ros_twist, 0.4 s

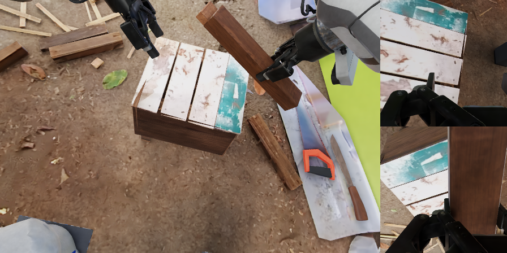R 531 -169 211, -6 35 -93, -92 34 18, 55. L 520 98 206, -22 -66 -72, -93 -7 35, 85. Camera 148 45 732, 34 -11 -93, 19 -97 18

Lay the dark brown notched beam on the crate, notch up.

right_twist: {linear: {x: 0.006, y: 0.001, z: -0.094}, angular: {x: -0.35, y: -0.04, z: 0.25}}
right_gripper: {position: 0.014}
left_twist: {linear: {x: 0.026, y: 0.012, z: -0.015}, angular: {x: 0.32, y: -0.25, z: -0.17}}
left_gripper: {position: 0.085}
